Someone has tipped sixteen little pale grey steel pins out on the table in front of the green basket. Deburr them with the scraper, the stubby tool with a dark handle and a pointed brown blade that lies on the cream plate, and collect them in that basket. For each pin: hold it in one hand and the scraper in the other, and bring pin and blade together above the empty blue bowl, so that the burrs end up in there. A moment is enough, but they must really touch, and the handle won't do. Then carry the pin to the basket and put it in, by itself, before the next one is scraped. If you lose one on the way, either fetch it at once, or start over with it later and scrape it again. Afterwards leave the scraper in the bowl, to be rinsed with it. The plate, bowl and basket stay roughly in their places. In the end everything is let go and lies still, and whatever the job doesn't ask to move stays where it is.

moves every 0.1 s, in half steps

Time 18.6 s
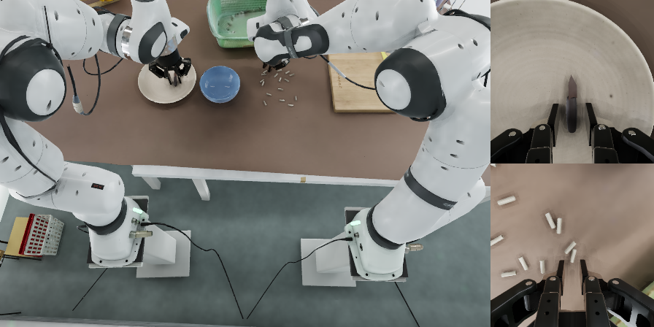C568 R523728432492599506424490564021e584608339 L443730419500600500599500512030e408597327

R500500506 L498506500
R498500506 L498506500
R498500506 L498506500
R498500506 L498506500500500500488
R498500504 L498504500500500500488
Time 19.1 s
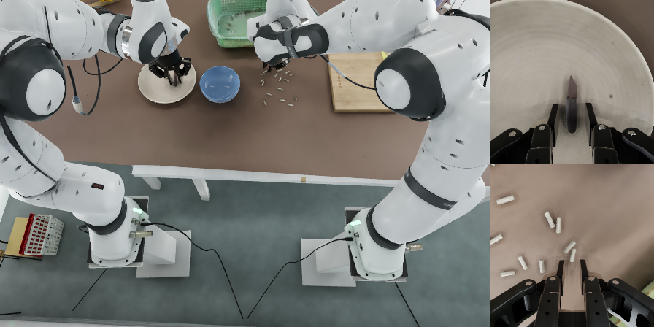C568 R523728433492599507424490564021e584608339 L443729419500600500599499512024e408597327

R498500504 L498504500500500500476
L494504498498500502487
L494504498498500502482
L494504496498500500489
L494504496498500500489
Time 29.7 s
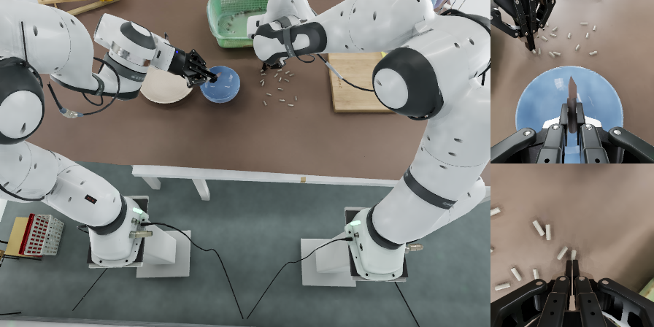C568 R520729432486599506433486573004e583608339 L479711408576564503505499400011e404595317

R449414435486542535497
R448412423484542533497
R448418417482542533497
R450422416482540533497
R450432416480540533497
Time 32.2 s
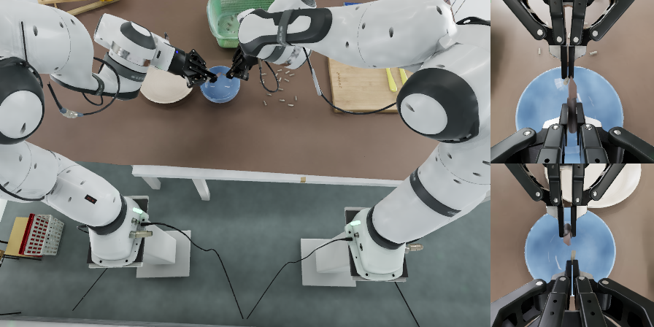C568 R490710410445584499497499600004e586601327 L479711408576564503505500400011e404595317

R480478497498498506497
R480478497498498506497
R480478497498498506497
R480478497498498506497
R480478497498498506497
R482480497498498506497
R488486495496500506497
R494492494
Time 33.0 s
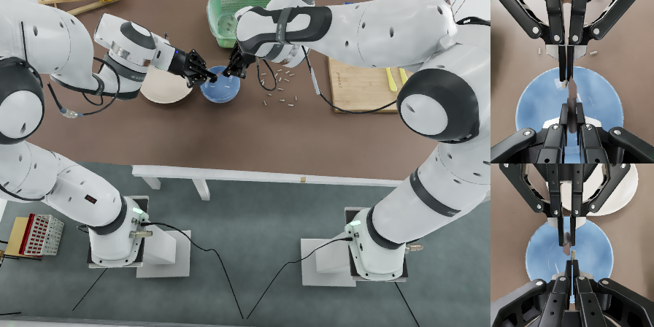C568 R488708410444583499496499600004e586601327 L479711408576564503505500400011e404595317

R498496496
R500496496
R500496496
R498494492
R495494488
R495494488
R495494490
R495494490
R495494490
R495494490
R495494490
R495494490
R497494490
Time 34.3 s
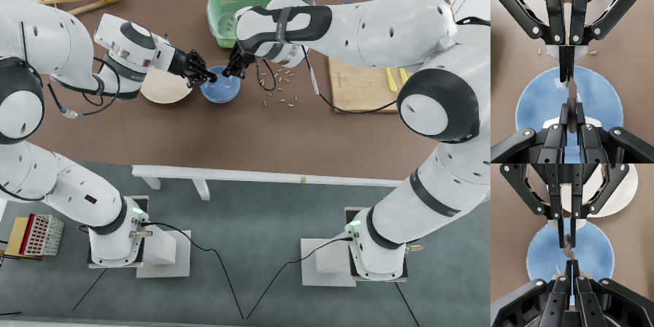C568 R487708409443582499497500600004e586601327 L479711408576564503505500400011e404595317

R497494490
R497494490
R516496503502496498497
R535498514506498496497
R550498537508498494497
R567496561511498489497
R574494582511498487497
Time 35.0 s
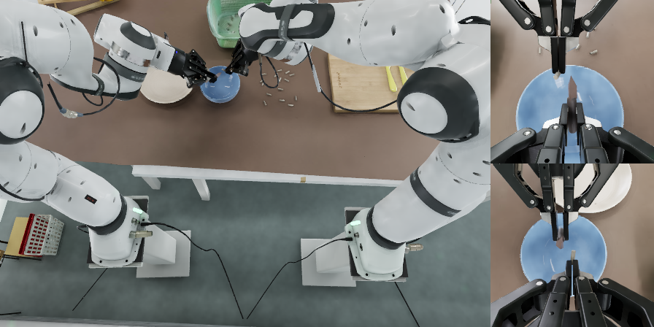C568 R491707413444583500497498600004e587601328 L479711408576565504505500400011e404595317

R573492596511498487497
R565494599511498489497
R559498603509500490497
R555506605509498490497
R552508608509498490497
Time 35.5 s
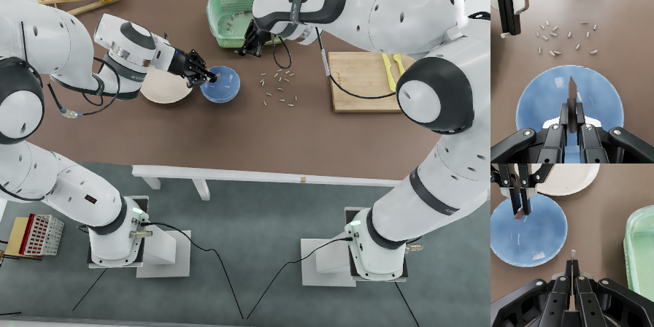C568 R499704427447584504498494600004e588602331 L479711408576565504505500400011e404595317

R552508610509498488497
R554508611509498488497
R554508609509498488497
R554506609509500488497
R556506609509500488497
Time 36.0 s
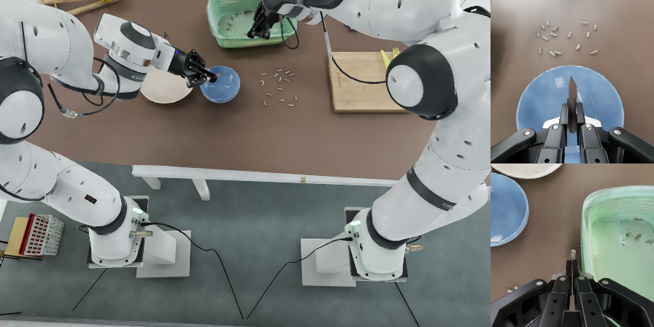C568 R507702445450586508497489599004e588606339 L479711408576564504505500400011e404595317

R556506607509500488497
R556508609509500488497
R556508611509500488497
R554510611509500488497
R546530610509500488497
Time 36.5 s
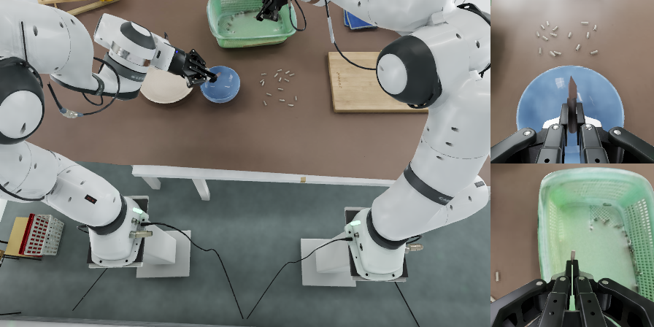C568 R514701460453587512498485599004e588611346 L479711408576564504505500400011e404595317

R536548608509500488497
R527560601509498488497
R510578586509498486497
R500588572509498486497
R493590558509500486497
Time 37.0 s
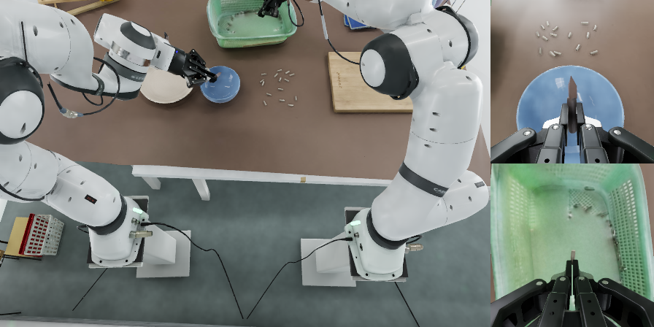C568 R515711474456589514497483598004e585622357 L479711408576564504505500400011e404595317

R494570548509500488497
R496560544511502487497
R500550540511502487497
R504544538513504487497
R506540534511504487497
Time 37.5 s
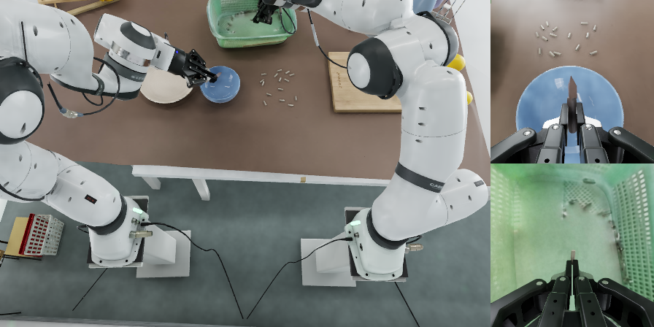C568 R512721477458589516495481598004e582629361 L479711408576564504505500400011e404595317

R508536532511504487497
R510534530511504487497
R512530529511504487497
R512530529511504487497
R512530529511504487497
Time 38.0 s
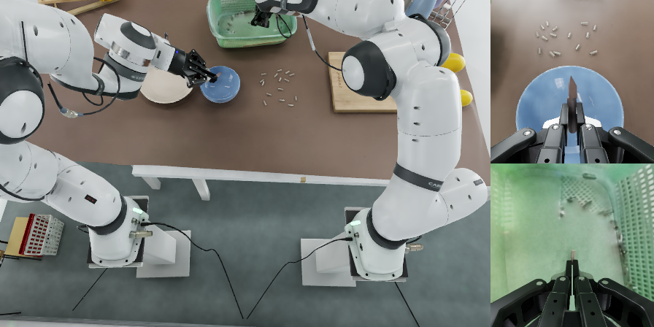C568 R510725478460590518495478598004e580631362 L479711408576564504505500400011e404595317

R511526527511504487497
R513522525509504490517
R515518525509502490517
R517514525507502490517
R517512525508502492506
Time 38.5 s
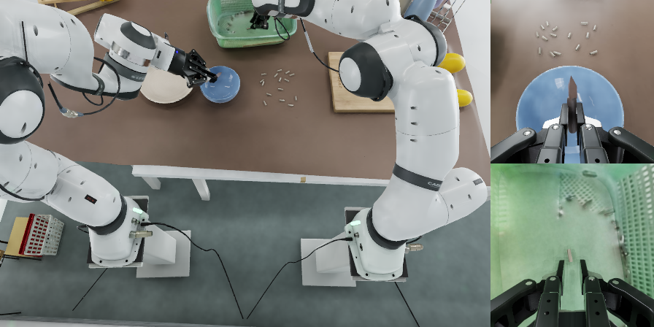C568 R509726479461590519495477597021e579633362 L479711408576564504505500400011e404595317

R517512523508502492500
R517512521508502492500
R517512521508502492500
R517512521508502492500
R517512521508502492500
R517512521508502492500
R515512517506504492500
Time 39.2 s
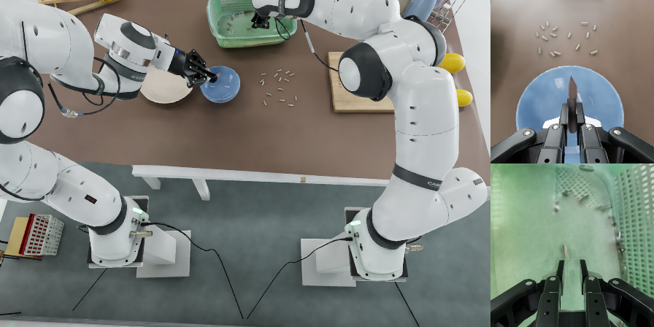C568 R511727481463590521495476597021e579633363 L479711408576564504505500400011e404595317

R509508512504502494500
R502504506
hold
hold
hold
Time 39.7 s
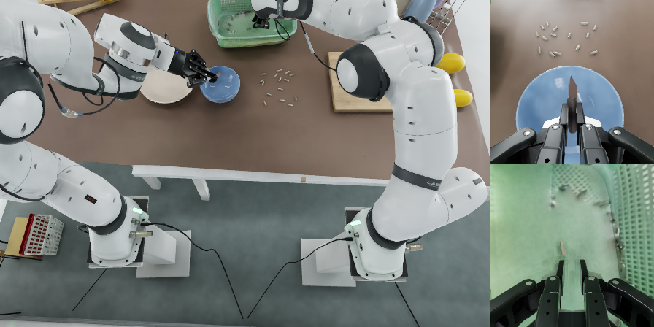C568 R511728482464591522495475597021e578634363 L479711408576564504505500400011e404595317

hold
hold
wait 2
R512470491494498502500
R523438483486496503500
R539402472480494503500
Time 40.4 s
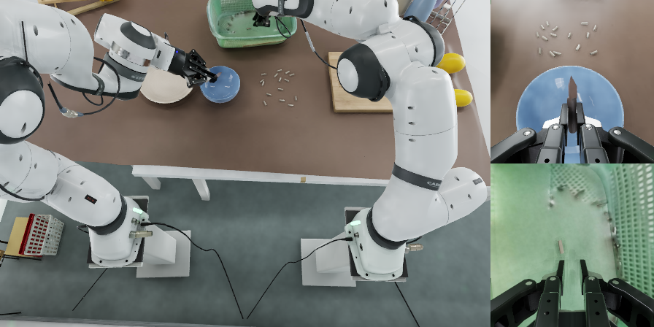C568 R513725482465591520495476597021e579633362 L479711408576564504505500400011e404595317

R552372461474492503500
R555364435474492503500
R550370413472490505500
R529410392474490505500
R512446377476490507500
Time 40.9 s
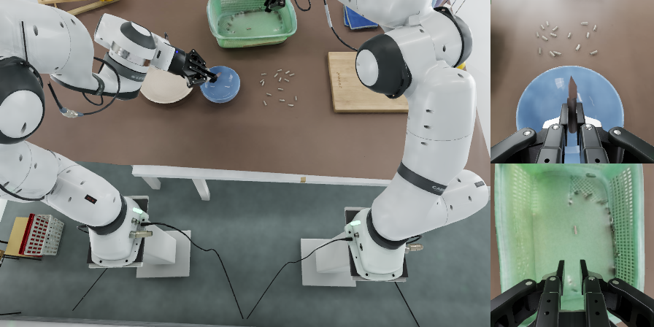C568 R522703474465593507491489599021e585623358 L479711408576564504505500400011e404595317

R501476372478492507500
R497490366478492507500
R497492362478492509500
R499490364478492509500
R501488362478492509500
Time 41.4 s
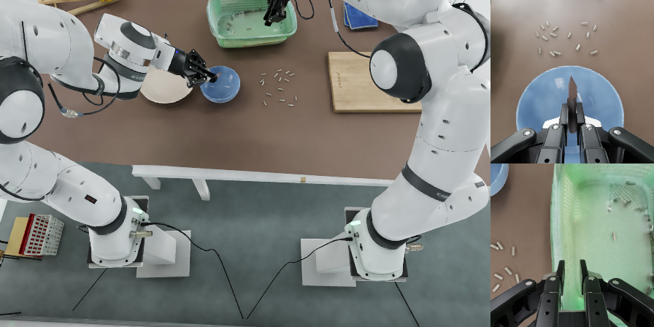C568 R521703456464593496488500599021e587615350 L479711408576564504505500400011e404595317

R503490362478492509500
R503492364481492511500
R504510376484492505500
R504524392490490501500
R503532406494492498500
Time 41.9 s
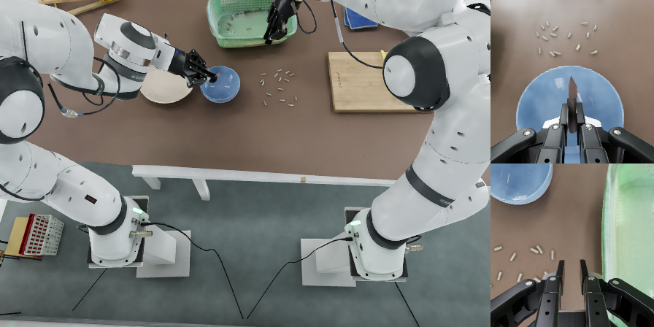C568 R521705440465593487486509599021e589609343 L479711408576564504505500400011e404595317

R502524430498494498500
R505526448502494494500
R506522460503494490500
R506522466503494488500
R504518468503496488500
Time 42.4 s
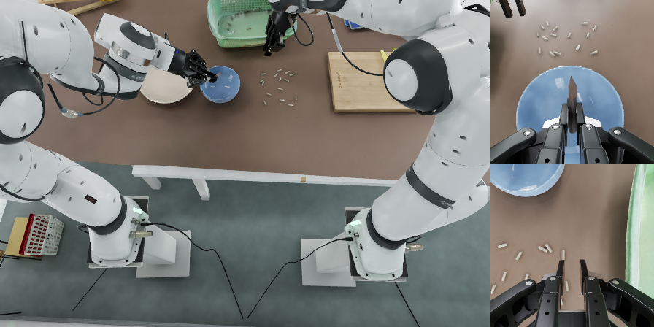C568 R521711434471595486484509598021e588607341 L479711408576564504505500400011e404595317

R505514472501496490500
R507514476503498490500
R507514478503498488500
R507518480503498486500
R507518480503496486500
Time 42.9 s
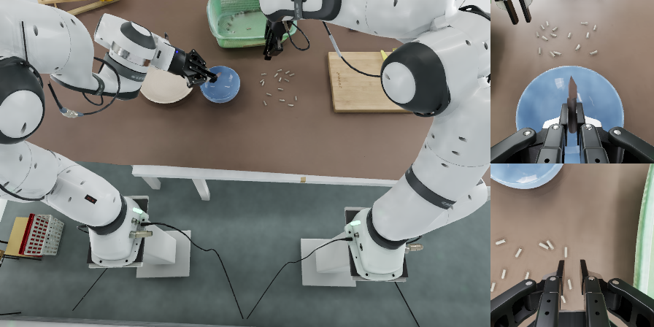C568 R521714432479597488484509598021e587607341 L479711408576564504505500400011e404595317

R505514482503496490500
R503510484502498494500
R505508486
R505506488
R507504488
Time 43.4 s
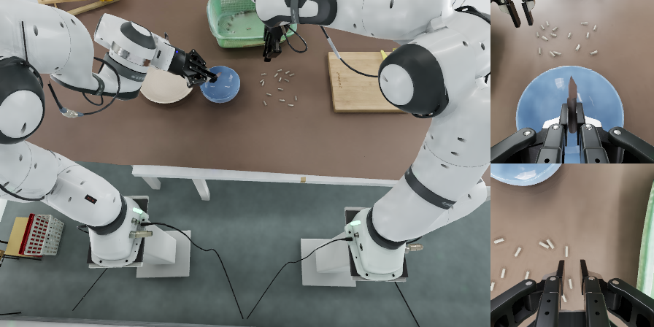C568 R521715432483598489484508598021e586608340 L479711408576564504505500400011e404595317

R505504488
R505504488
R503504486
R503504486
R503504486
R503504486
R503504486
R503504488
R503500490
R504498492
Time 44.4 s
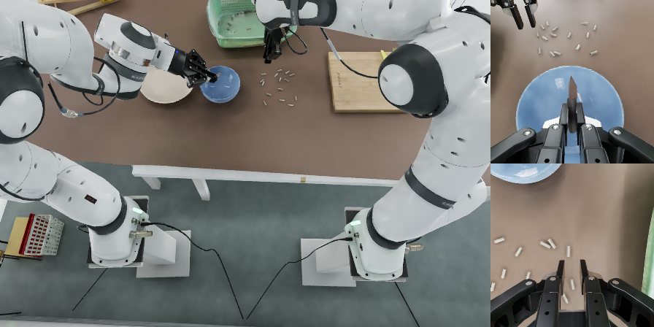C568 R521716431483598489484508598021e586608340 L479711408576564504505500400011e404595317

R502494494
R502494494
R502494494
R502494494
R502494494
R504494494
R504494496
R504494496
R502494496
R502494496
R504514492504500494500
R503534490507500488500
R503550486511502483500
R501552486511502481500
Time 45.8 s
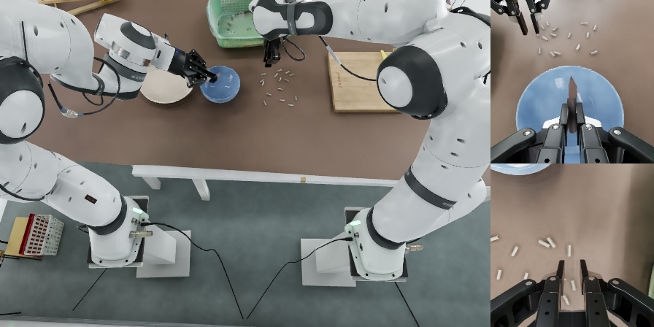C568 R522721430489599493484505599021e584608340 L479711408576564504505500400011e404595317

R501546490509502486500
R502538496509504486500
R504532502509504486500
R504528504507504486500
R500526506504502492500
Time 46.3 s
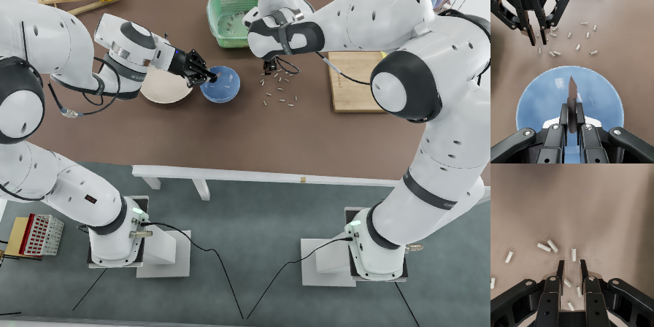C568 R522727427499600499485501599021e582608339 L479711408576564504505500400011e404595317

R500524506
R502522508
R505522510
R502520508
R500518508
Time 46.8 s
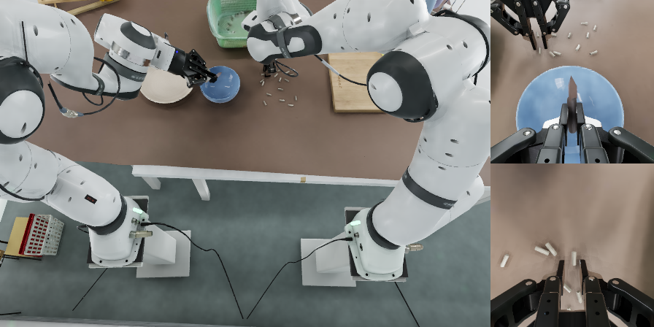C568 R522730428499600500485500599021e581609340 L479711408576564504505500400011e404595317

R500514508
R500510506
R500508506
R500506506
R500506506
R500506506
R500506506
R500506506
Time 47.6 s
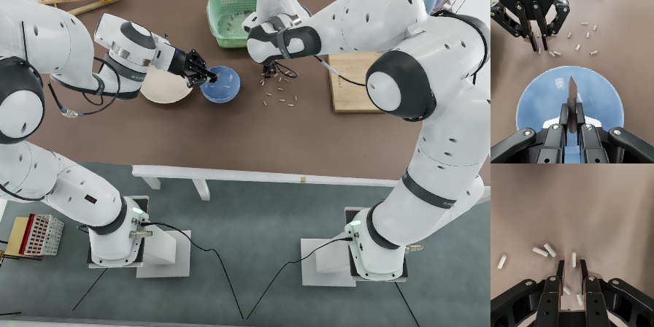C568 R522731428500600500486500599021e581609340 L479711408576564504505500400011e404595317

R498504506
R498502506
R498502504
R498502504500500500486
R498502504500500500486
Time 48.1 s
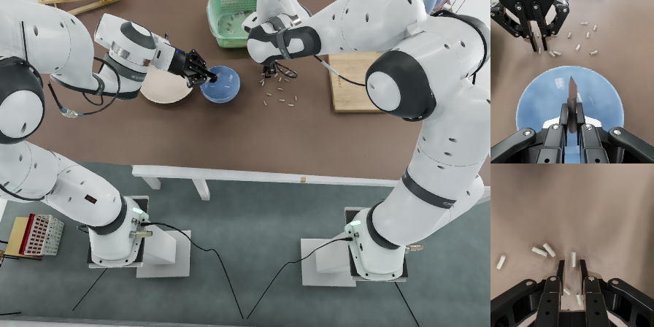C568 R522731428500600500486500599014e580610340 L479711408576564504505500400011e404595317

R498502504500500500481
R498502504500500498493
R498502504500500498494
R498500502
R496494502
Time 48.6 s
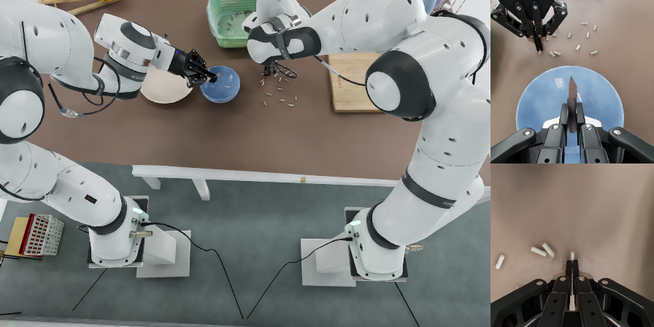C568 R522731428500600500486500599004e581609340 L479711408576564504505500400011e404595317

R498488502
R488464495499504514497
R479442487497506526497
R456418460496506538497
R440398431496504544497
R438404415496502542497
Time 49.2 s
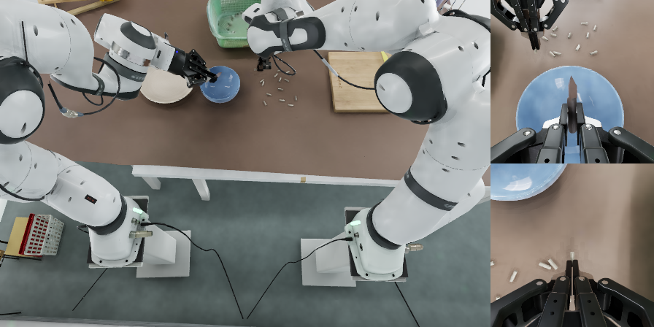C568 R514722426483599500491499600004e583606337 L479711408576564504505500400011e404595317

R441416407496502538497
R445432409498502534497
R469456434497500524497
R461468444497500526497
R451476450497502528497
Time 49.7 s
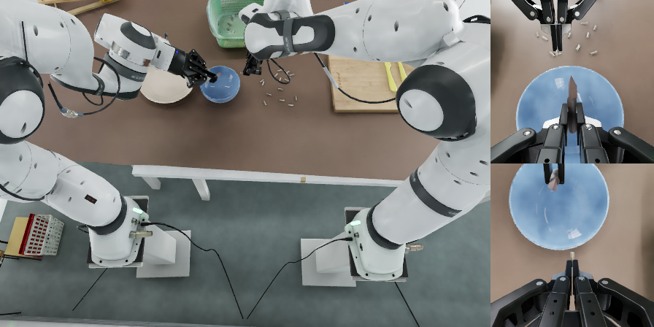C568 R503713414466594499493499600004e587601328 L479711408576564504505500400011e404595317

R444478455498502530497
R462482464499500522497
R467482474497500524497
R469480484497500526497
R469480490497500528497
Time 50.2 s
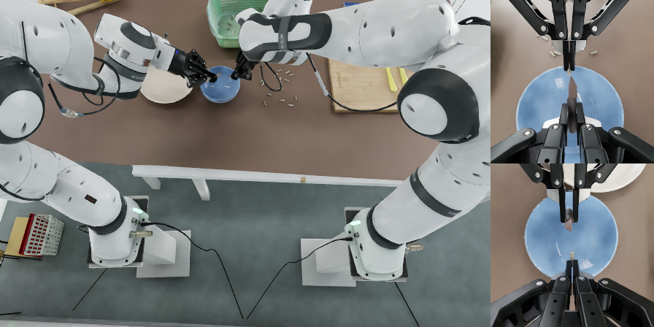C568 R494712410454589498495500600004e586601327 L479711408576564504505500400011e404595317

R476484491499500522497
R478486493499500518497
R478486493499500514497
R478486493499500514497
R480488495501500512497
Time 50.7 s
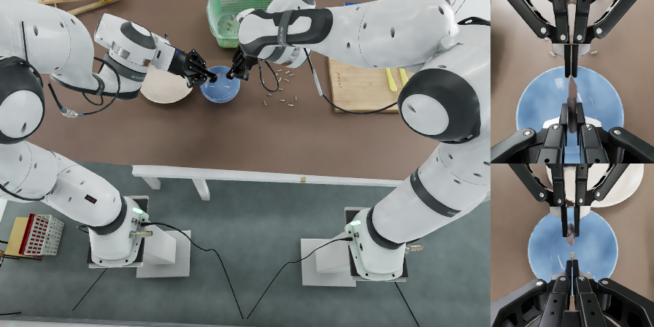C568 R490710409446584498496500600004e586601327 L479711408576564504505500400011e404595317

R480484497501498510497
R478482497500498508497
R480484499500498508497
R484484501500498508497
R486486501500500506497
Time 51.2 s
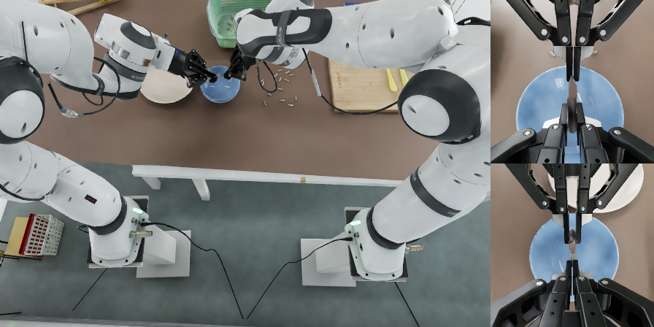C568 R488709408445584498496500600004e586601327 L479711408576564504505500400011e404595317

R488488501498500506497
R488488501498500506497
R488488501498500506497
R488488501498500506497
R488488501498500506497
R490490501498500506497
R492490500
R492492500
R492492500
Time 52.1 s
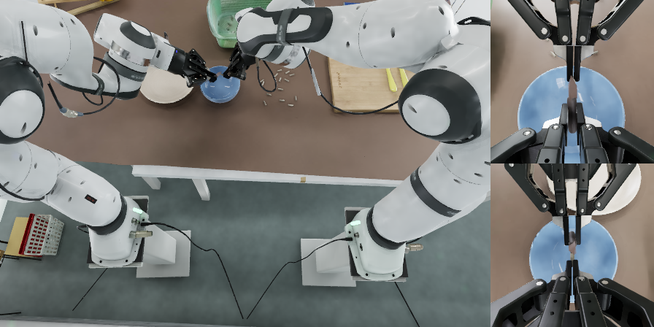C568 R488708408444583498497500600004e586601327 L479711408576564504505500400011e404595317

R492492500
R511494511504496502497
R529496523506498498497
R546496546508498496497
R561496563510500493497
R553500551508498492497
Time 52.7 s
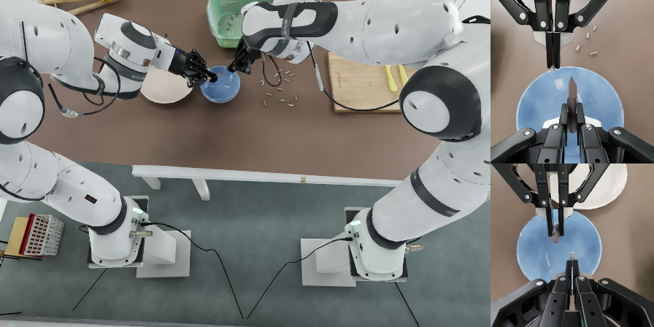C568 R493707415444583502498497600004e587601328 L479711408576564503505500400011e404595317

R553500557508498492497
R549500562505496490497
R552500571505496490497
R541504556504496492497
R541504560504496492497
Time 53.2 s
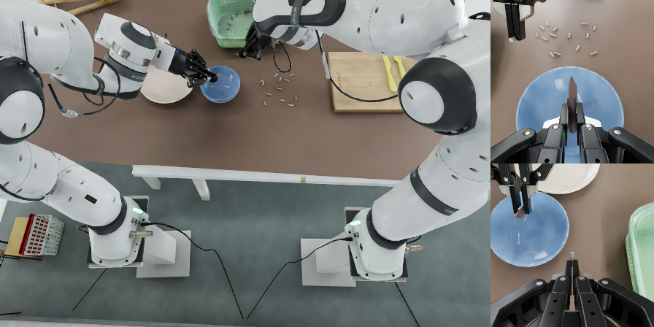C568 R500705427446584506499492600004e589602331 L479711408576564503505500400011e404595317

R545504564503494490497
R550502574503494488497
R541502556501496490497
R543504560504496492497
R545504566503496490497
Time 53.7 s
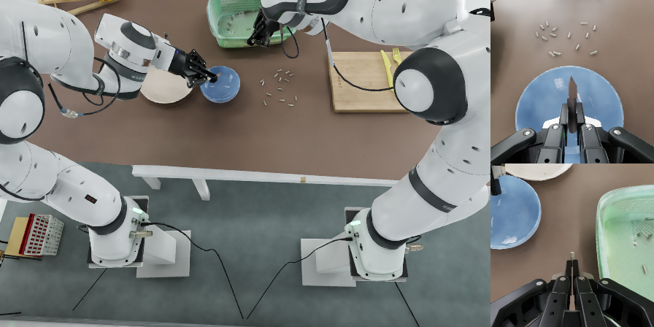C568 R507704439448585508499490599004e589604336 L479711408576564503505499400011e404595317

R552502573503496490497
R541502556501496490497
R543502560503496490497
R543504566503496490497
R550502576505496488497
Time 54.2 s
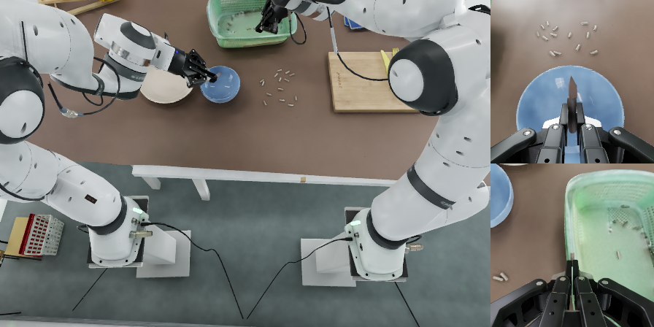C568 R513703450451586511499487599004e590607340 L479711408576564504505499400011e404595317

R541504558503496490497
R543504562503496490497
R545506566503496490497
R552504575503496488497
R541504558501494490497
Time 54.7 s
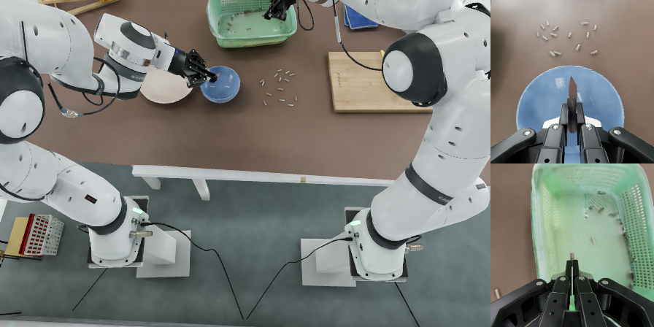C568 R521701464453587514500484599004e590611347 L479711408576564504505499400011e404595317

R533520562503496490497
R527536567503496488497
R526548573505496486497
R509568566505496486497
R495584554505496488497
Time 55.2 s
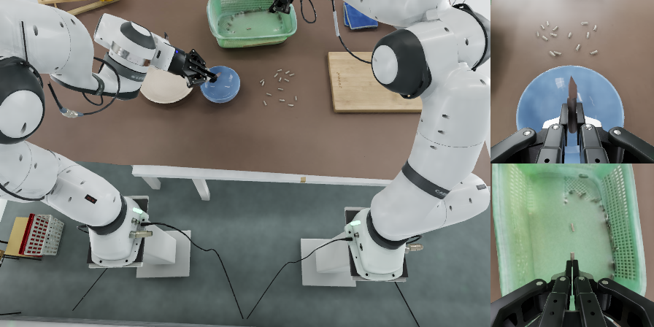C568 R525707475456588516499481598004e589618355 L479711408576564504505499400011e404595317

R484588545505496488497
R484570533505498488497
R483558527507498488497
R485546521507498488497
R489540517507500488497
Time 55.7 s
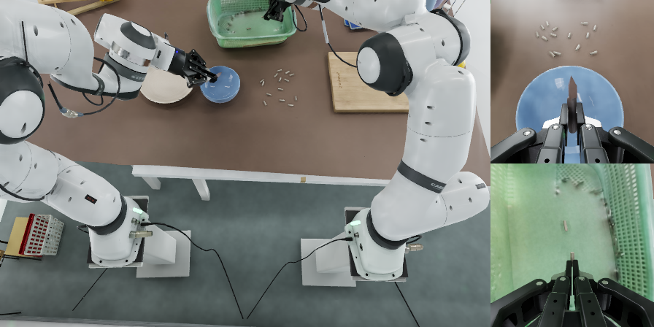C568 R522719480458589517497480598004e586626361 L479711408576564504505499400011e404595317

R493536514507500488497
R497532514505500488497
R501524510505500490497
R501520510505502490497
R501520510505502490497
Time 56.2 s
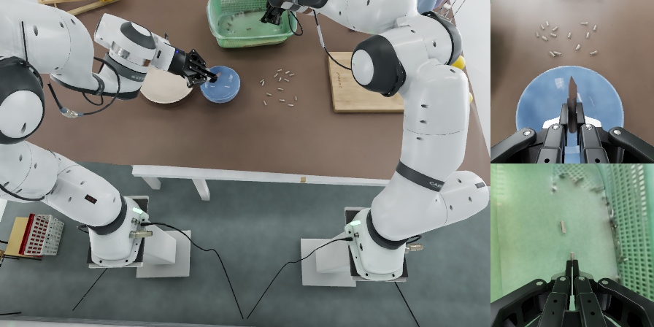C568 R519724481459589519497477597004e584630362 L479711408576564504505499400011e404595317

R500522508505502488497
R498524508505502488497
R498524508505502488497
R500518508505502488517
R502514508503502490517
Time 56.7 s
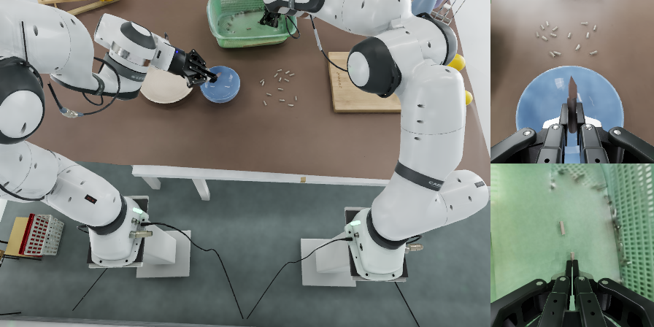C568 R518727482461590521496476597009e583631363 L479711408576564504505499400011e404595317

R504508506503502490517
R506506506504502492506
R506506504504502492500
R506506504504500492500
R506508502502500492500
